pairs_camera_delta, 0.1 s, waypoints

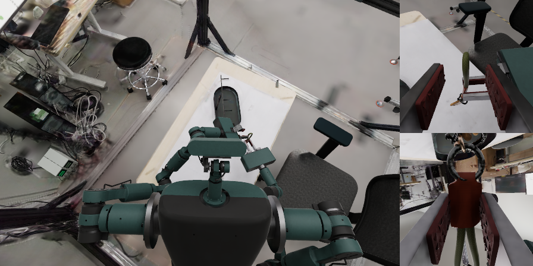R 248 48 1081, -36 -79 50, -93 28 -23, 19. L 211 3 996, 83 2 56, 30 82 -48, 31. Camera 1185, -1 -33 -95

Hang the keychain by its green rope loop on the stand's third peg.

R: position x=+0 y=+0 z=+0 rotation rx=+0.0 ry=+0.1 rz=-0.1 grip=-19 | L: position x=+27 y=+0 z=+16 rotation rx=+0.1 ry=-0.2 rz=-0.7 grip=-2
